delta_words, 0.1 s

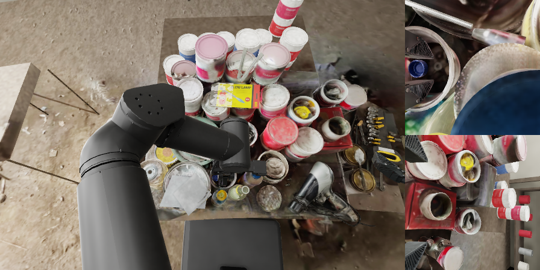R 544 525 160, -16 57 81, 98 -1 20, 108. L 87 792 111, -1 100 -7, -6 -7 -100, 34. Camera 845, 1 94 35, 100 -1 0

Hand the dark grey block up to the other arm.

L up 20 tipaway 0 close 1
